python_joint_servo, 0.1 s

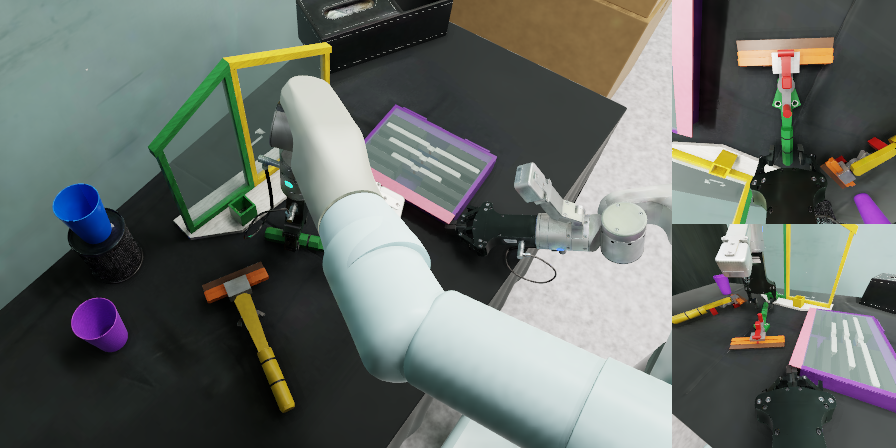R joints -19 32 -34 -109 18 3 -17, 371 -81 25, 86 37 -35, 39 -92 -1, 0. L joints -78 2 96 -34 19 -29 -67, 560 90 39, 9 3 -100, -45 90 -1, 43. Camera 213 419 840, 33 -40 -86, -78 -63 0
right.servo_j([-0.337, 0.558, -0.591, -1.908, 0.311, 0.059, -0.297])
right.gripper.move(0.000)
left.servo_j([-1.359, 0.044, 1.681, -0.596, 0.324, -0.508, -1.177])
left.gripper.move(0.043)

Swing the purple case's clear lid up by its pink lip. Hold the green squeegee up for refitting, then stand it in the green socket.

right.servo_j([-0.337, 0.570, -0.575, -1.961, 0.326, 0.108, -0.303])
left.servo_j([-1.328, 0.006, 1.697, -0.516, 0.347, -0.535, -1.132])
left.gripper.move(0.037)
